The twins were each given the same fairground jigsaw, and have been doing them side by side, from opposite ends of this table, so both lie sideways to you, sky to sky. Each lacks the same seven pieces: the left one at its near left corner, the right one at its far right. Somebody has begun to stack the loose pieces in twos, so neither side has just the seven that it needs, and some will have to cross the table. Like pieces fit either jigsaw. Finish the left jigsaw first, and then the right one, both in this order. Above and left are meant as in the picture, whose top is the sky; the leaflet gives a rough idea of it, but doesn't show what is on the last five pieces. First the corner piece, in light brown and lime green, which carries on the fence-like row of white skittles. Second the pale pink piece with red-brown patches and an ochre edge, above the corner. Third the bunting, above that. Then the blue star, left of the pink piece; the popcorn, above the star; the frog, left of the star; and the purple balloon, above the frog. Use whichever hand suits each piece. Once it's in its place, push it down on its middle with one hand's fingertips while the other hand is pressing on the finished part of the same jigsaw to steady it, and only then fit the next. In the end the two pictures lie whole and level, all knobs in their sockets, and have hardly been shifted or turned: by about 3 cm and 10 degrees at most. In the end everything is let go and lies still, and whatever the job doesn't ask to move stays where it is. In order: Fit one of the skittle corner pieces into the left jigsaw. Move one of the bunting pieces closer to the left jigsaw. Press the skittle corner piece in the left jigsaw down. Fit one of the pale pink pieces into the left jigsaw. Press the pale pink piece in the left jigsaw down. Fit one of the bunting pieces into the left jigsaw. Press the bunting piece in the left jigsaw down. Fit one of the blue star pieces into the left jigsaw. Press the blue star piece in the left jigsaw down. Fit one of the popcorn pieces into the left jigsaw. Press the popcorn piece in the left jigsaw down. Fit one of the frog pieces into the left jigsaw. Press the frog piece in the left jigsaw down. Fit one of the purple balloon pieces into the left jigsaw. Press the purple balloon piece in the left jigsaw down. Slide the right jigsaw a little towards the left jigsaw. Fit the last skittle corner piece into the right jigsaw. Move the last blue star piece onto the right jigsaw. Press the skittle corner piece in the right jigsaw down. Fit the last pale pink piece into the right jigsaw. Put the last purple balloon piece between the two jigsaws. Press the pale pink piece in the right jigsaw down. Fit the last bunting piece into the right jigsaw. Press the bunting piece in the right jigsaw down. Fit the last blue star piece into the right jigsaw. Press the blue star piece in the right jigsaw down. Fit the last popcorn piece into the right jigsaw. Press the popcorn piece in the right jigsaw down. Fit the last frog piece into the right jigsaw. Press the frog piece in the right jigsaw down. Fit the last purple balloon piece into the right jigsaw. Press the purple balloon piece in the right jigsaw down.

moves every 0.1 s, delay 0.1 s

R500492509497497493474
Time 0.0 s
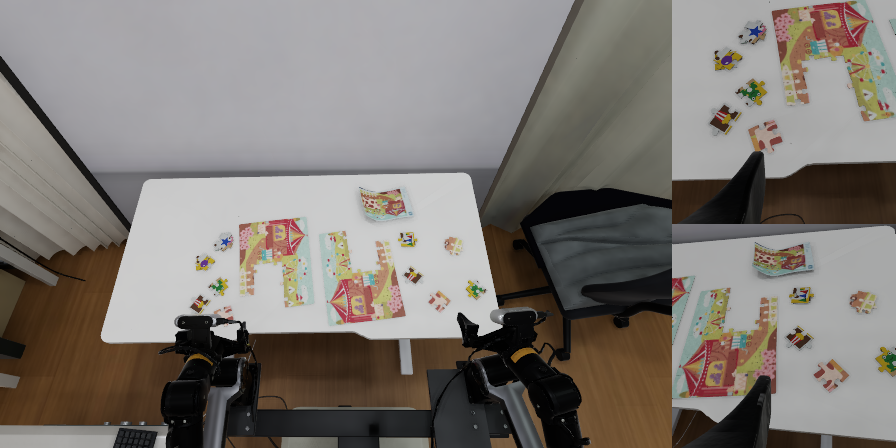C560 R575716313477558578597518514100 L430723309495569573600506502100

R500483517494494487474
R500478527492491482485
R500476534492490480500
R501480541492489480500
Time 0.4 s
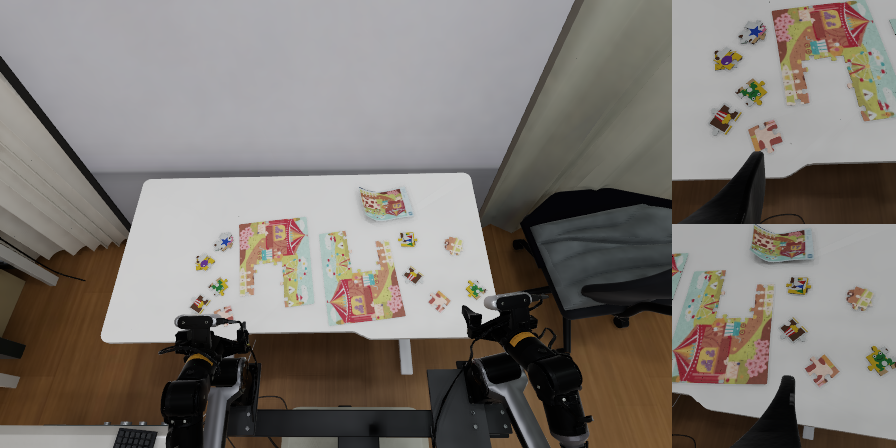C560 R575712317480567571598508520074 L430723309495569573600506502100

R501484544492489481500
R501490533495492487500
R502494534496491488500
R503496538494490487500
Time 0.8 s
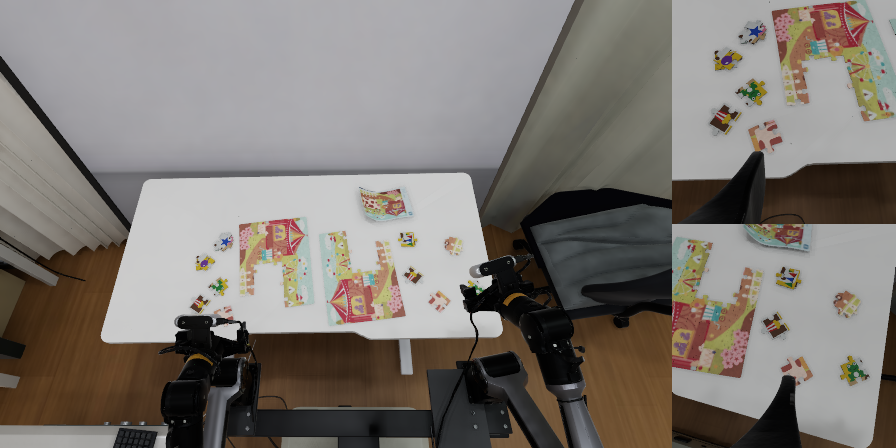C560 R575708329487577562595492530074 L430723309495569573600506502100

R502497535495491489500
R501500538494490490500
R502504540494490490500
R503505540494490490500
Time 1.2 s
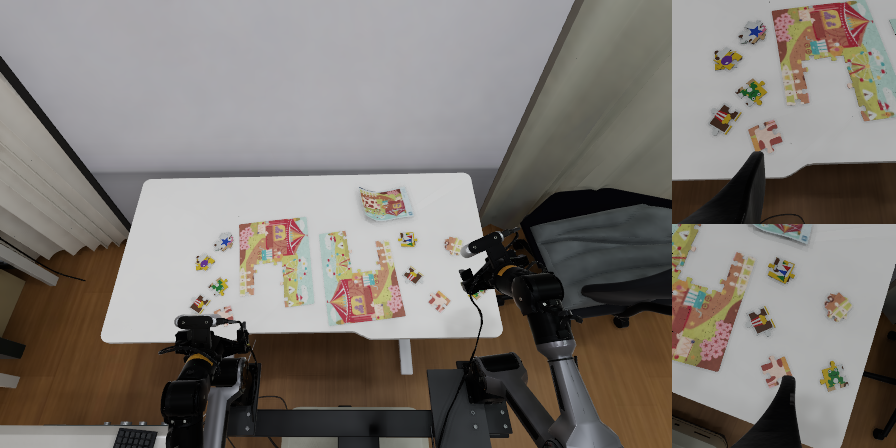C560 R576708339490583554590485540074 L430723309495569573600506502100

R504509540494490491500
R505512541493490491500
R505515542493489491500
R506518541493489491500
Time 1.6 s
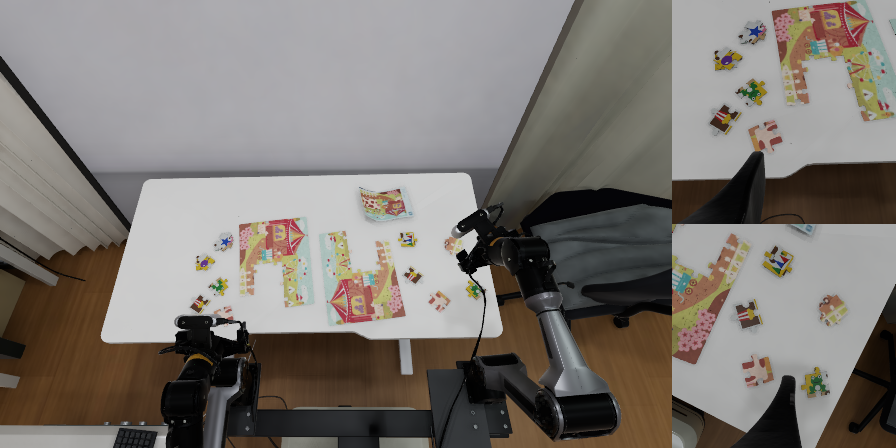C560 R577713354493590543583481553074 L430723309495569573600506502100

R507521540493489492500
R509523540494489492500
R507516528496492495500
R508518526496492495500
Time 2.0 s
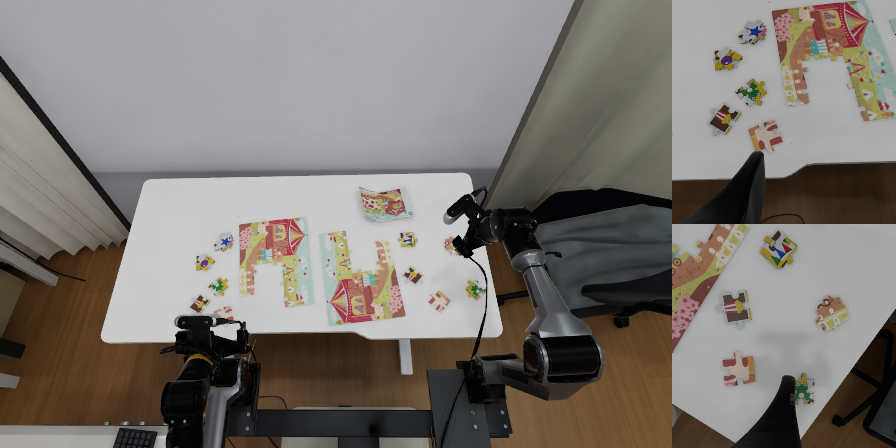C560 R578721365495594534575481564074 L430723309495569573600506502100

R509521528495492495500
R509527532494490494500
R510532532494490495500
R511534530494489495500
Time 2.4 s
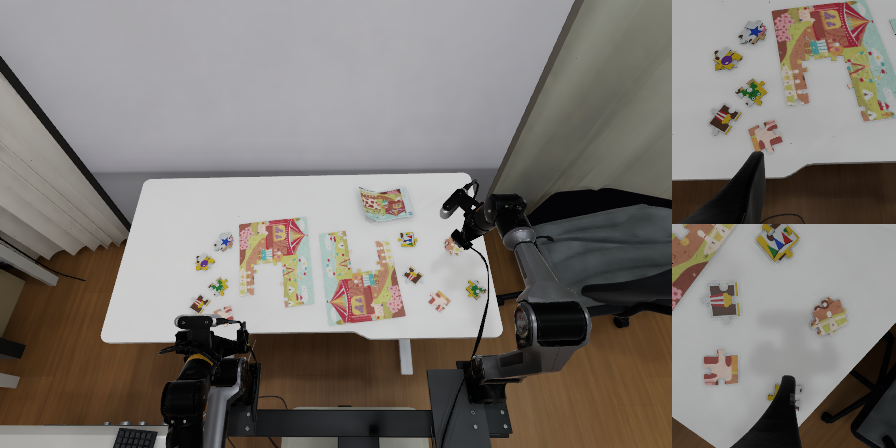C560 R580729373496596526568483572074 L430723309495569573600506502100

R512535529494489495500
R509523521496493496500
R509524519496493497500
R510528519496492497500
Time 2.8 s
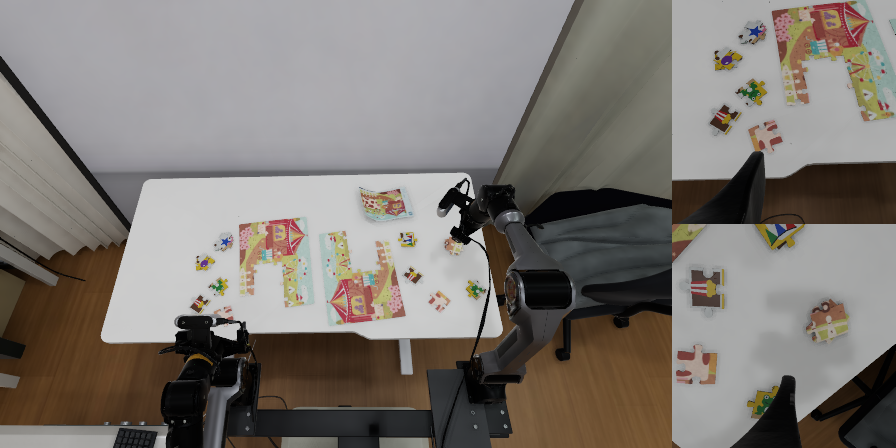C560 R583738379497598520561486578074 L430723309495569573600506502100

R512535521494490497500
R512540520494490497500
R512541519494490497500
R512541517494490497500
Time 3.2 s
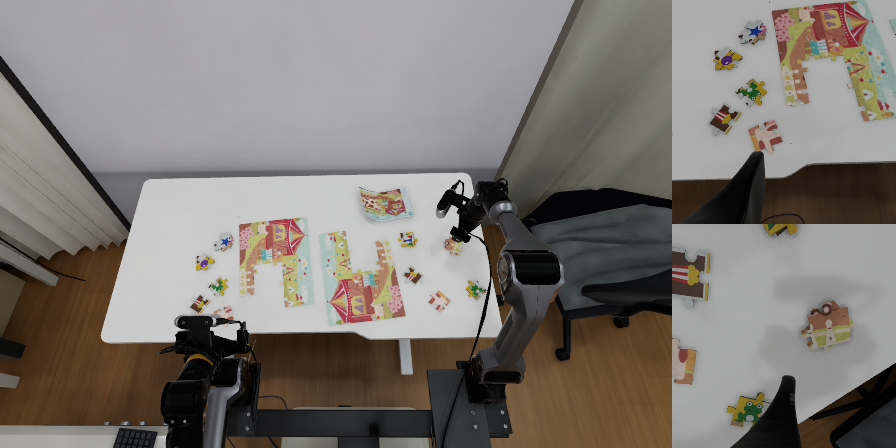C560 R586751386498599511552491585074 L430723309495569573600506502100

R509527512496493498500
R510527510496493498500
R511531510496492498500
R512539511495491498500
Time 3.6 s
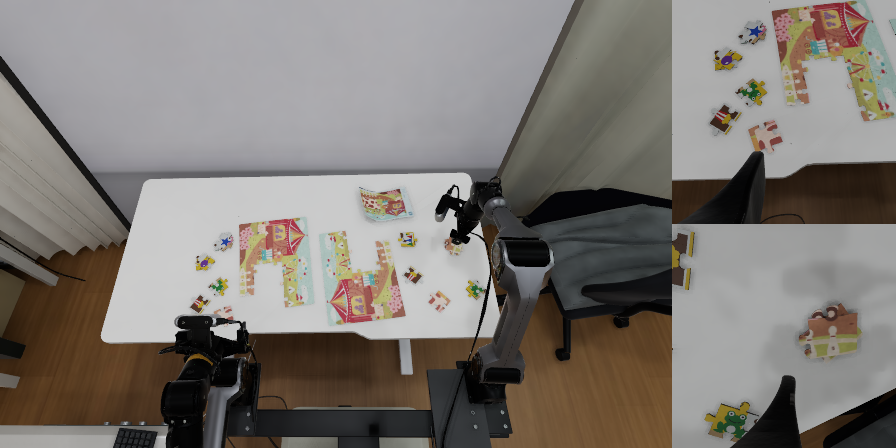C560 R588760388498600506546495589074 L430723309495569573600506502100

R510529507496493499500
R508527505498495499500
R507524504499496499500
R506525505499496499500
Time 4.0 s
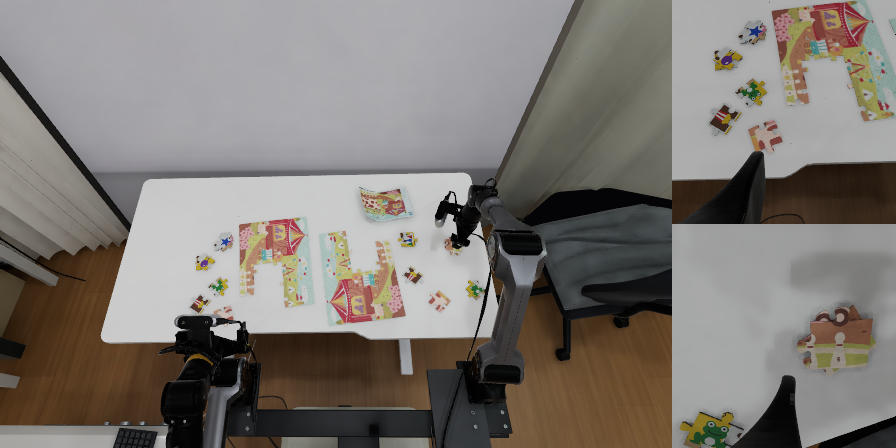C560 R590771390499600501540500592074 L430723309495569573600506502100

R506523504499497499500
R506519503499497499500
R505515503
R505511503
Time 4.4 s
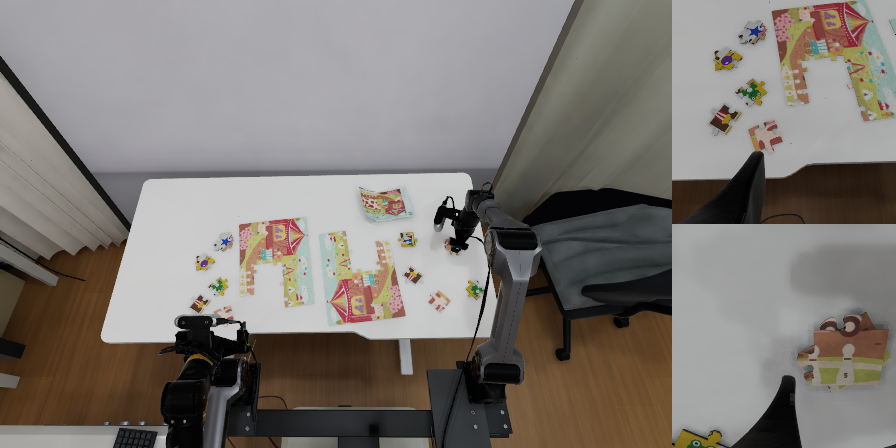C560 R591778390499600499538502592074 L430723309495569573600506502100

R504509502
R503509501
R502509500
R501511498
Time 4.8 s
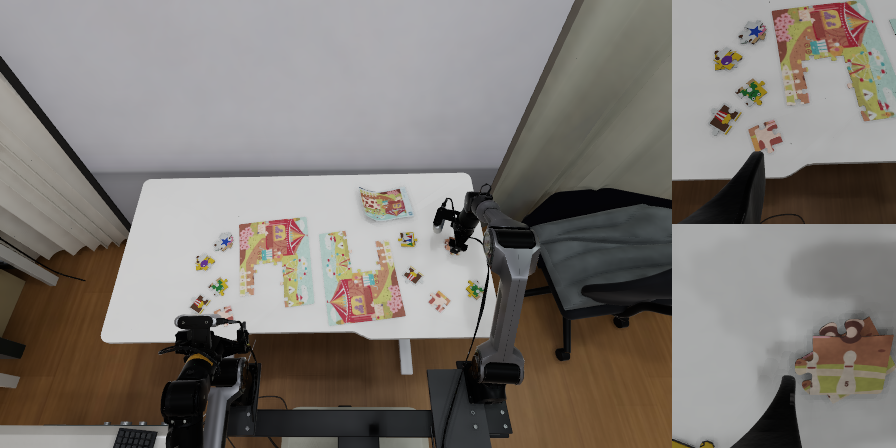C560 R591781391499600500538501593074 L430723309495569573600506502100

R501510497
R501508496
R501505497
R501503497
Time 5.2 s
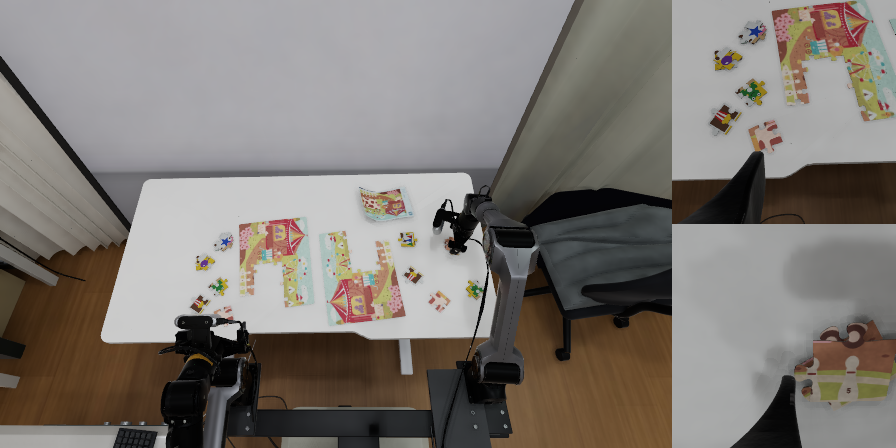C560 R591782391499600500538500593074 L430723309495569573600506502100

R501503497
R501503497
R501503498
R500502499
hold
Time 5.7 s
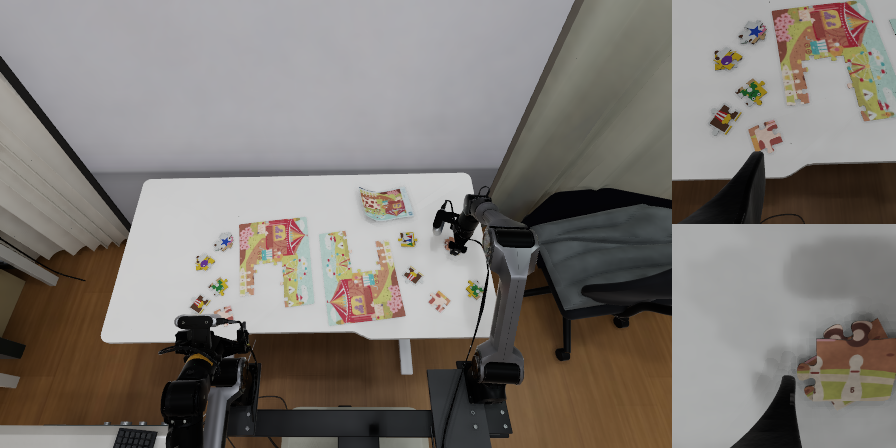C560 R591783390499600499537501593074 L430723309495569573600506502100

hold
hold
R500504499
R500508499500499500500
R500510498
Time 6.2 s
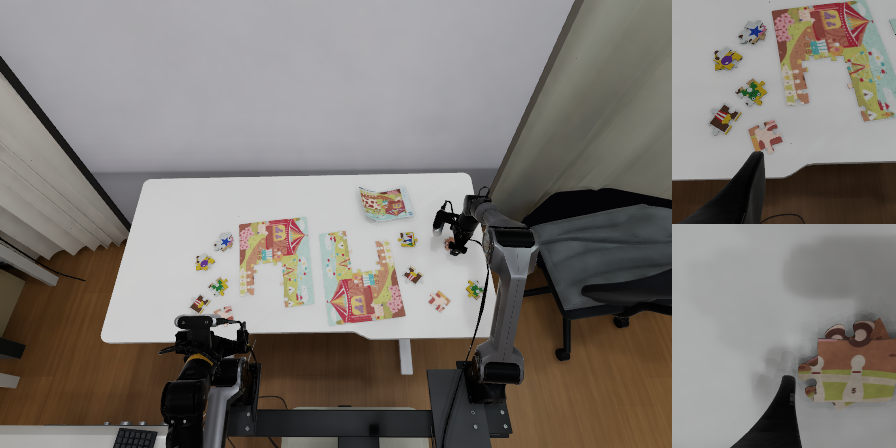C560 R591784390500600499537501593074 L430723309495569573600506502100

R500510498
R500507499
R500503500
hold
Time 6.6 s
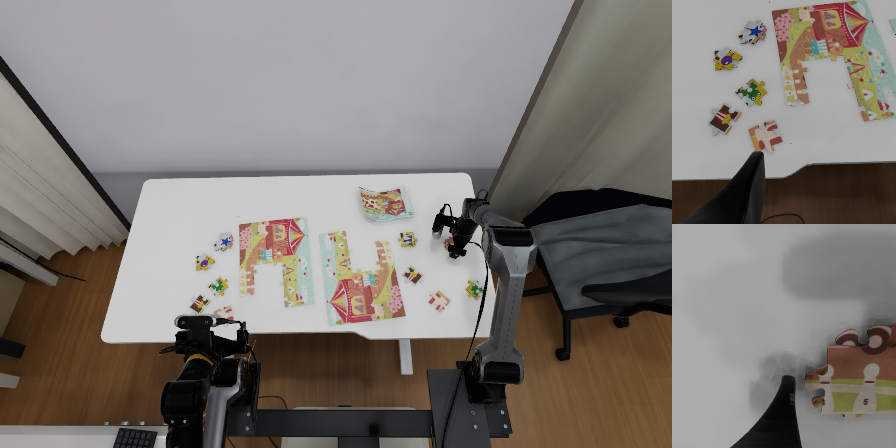C560 R591787389500600499536501593074 L430723309495569573600506502100

R500503501
R500506501
R500506501
R500503501
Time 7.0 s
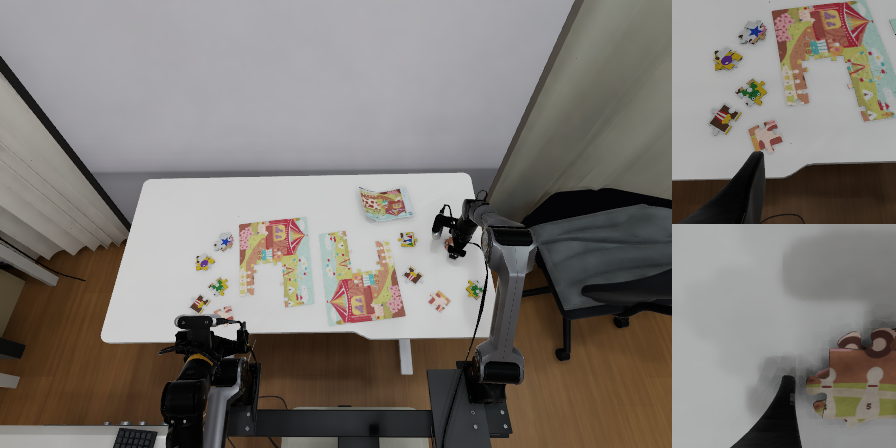C560 R591788389500600499536501593074 L430723309495569573600506502100

hold
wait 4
R500500501500500501495
R500500501500500501495
R499500500500500500495
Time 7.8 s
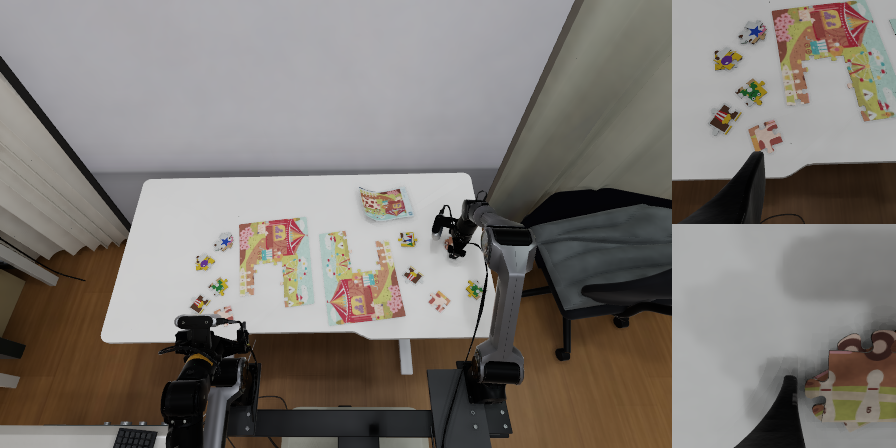C560 R591788390500600499536501593071 L430723309495569573600506502100

R500500500500500500495
R500500500500500500495
R500500499499501501495
R500500499500501500495
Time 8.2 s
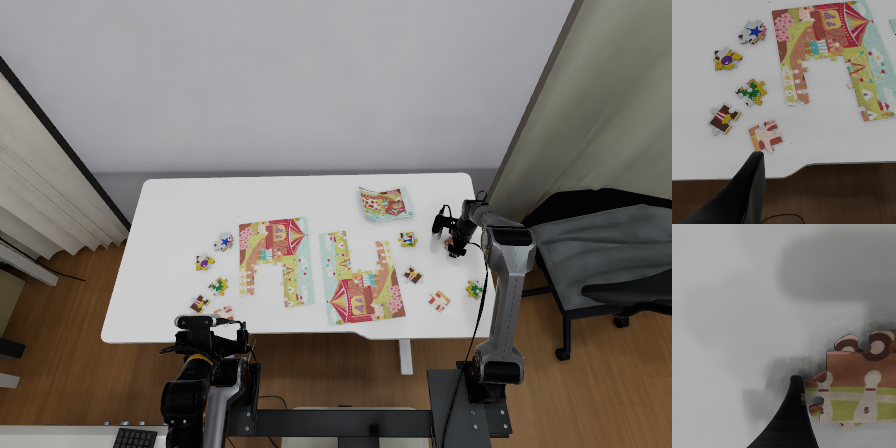C560 R591788390500600500535500594064 L430723309495569573600506502100

R500500500500500500495
R500500500500500500495
R500500499500500500495
R500500499500500500495
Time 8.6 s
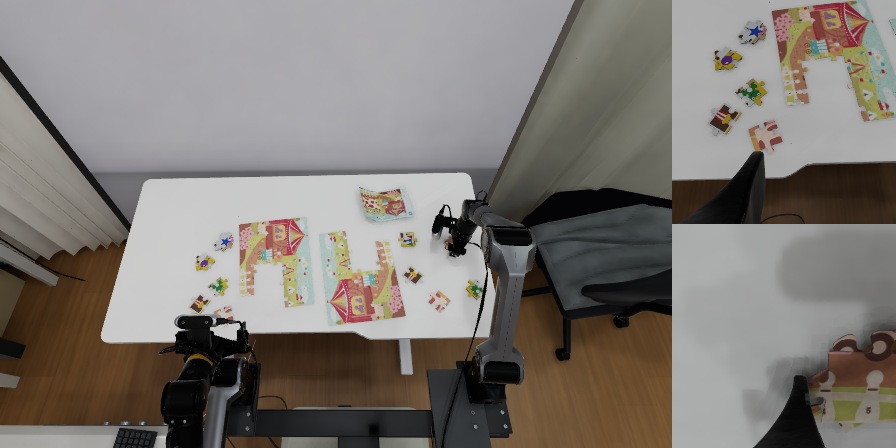C560 R591788390500600500535500594061 L430723309495569573600506502100

R500500499500500500508
hold
hold
hold
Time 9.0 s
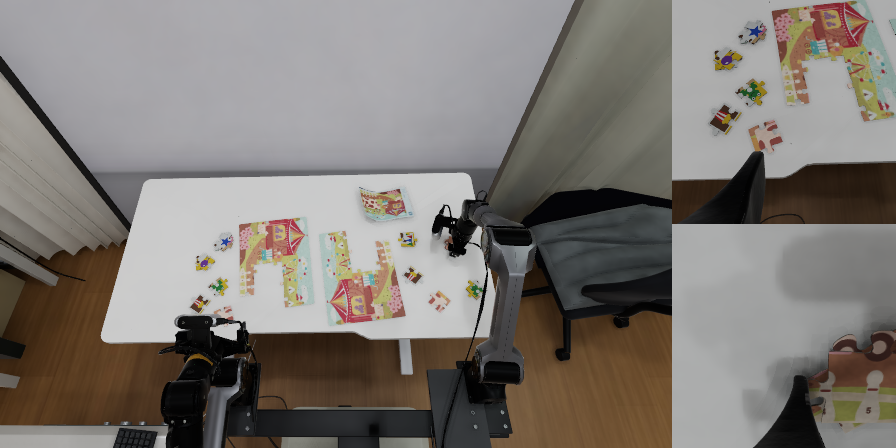C560 R591788390500600500535500594061 L430723309495569573600506502100

R500494499
R500488499
R487486493500505500500
R474484487500510501500
R464485483500513501500
R471489490501509500500
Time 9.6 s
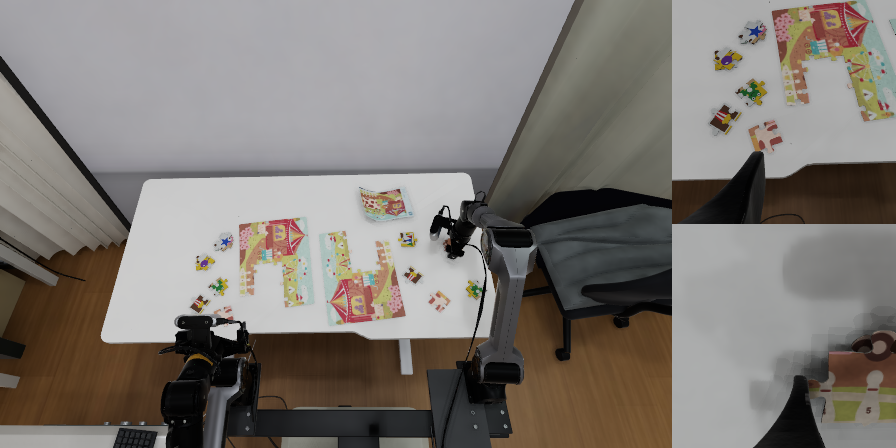C560 R588786386499600498541502591061 L430723309495569573600506502100

R471490491502509500500
R468490491503510500500
R463490488503513501500
R472492493502509500500
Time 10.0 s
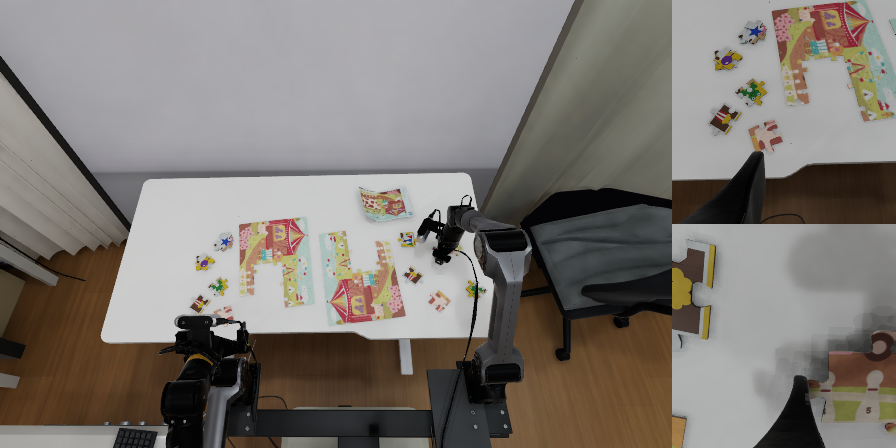C560 R577784380499600497551503586061 L430723309495569573600506502100

R471492492502509500500
R468492490503509500500
R463491487503512500500
R472492492503508500500
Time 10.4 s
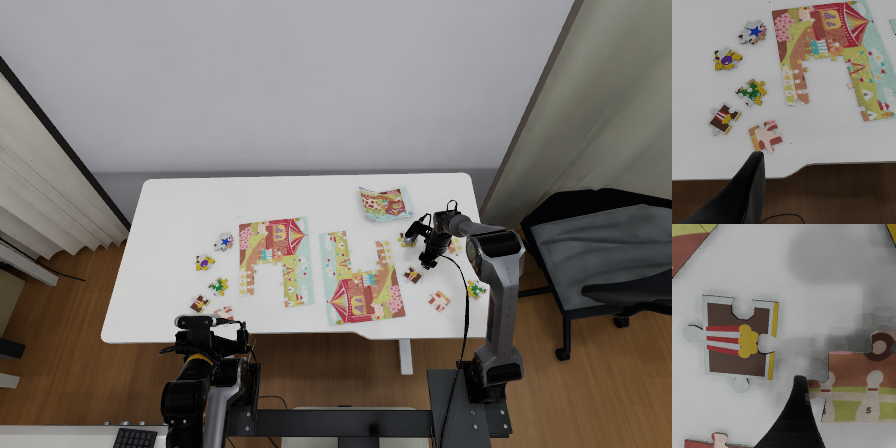C560 R567783375499600497560503580061 L430723309495569573600506502100

R472493492503508500500
R469493491503508501500
R463493487502510501500
R471493492502507501500
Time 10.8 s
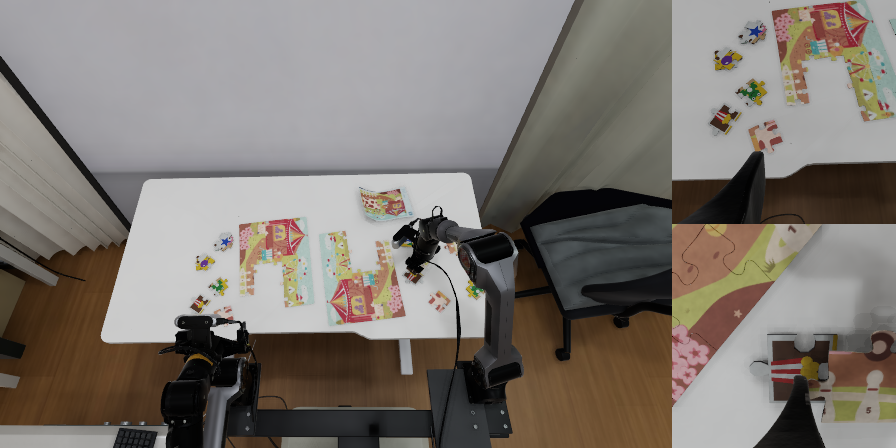C560 R556782370499600497569503573061 L430723309495569573600506502100

R471493491502508501500
R468494489503508501500
R462494486503511501500
R470494491503507500500
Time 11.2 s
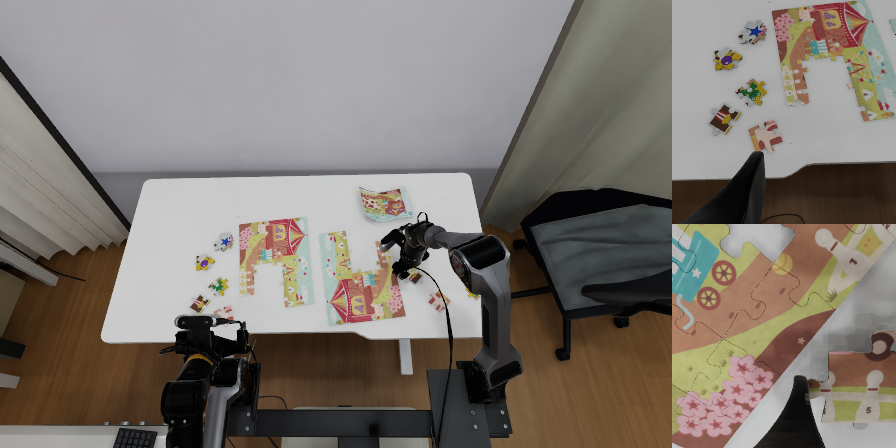C560 R546781365499600497575502566061 L430723309495569573600506502100

R470494492502507500500
R467494490502508501500
R462493487502510501500
R470494492502507501500
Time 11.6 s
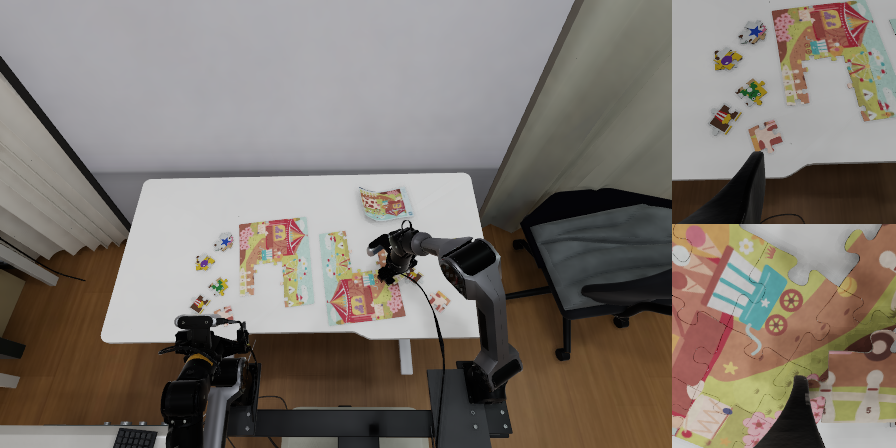C560 R537781361499600498580502560061 L430723309495569573600506502100

R470494492502508501500
R467495490502508500500
R462496486501511500500
R471497489501507500500
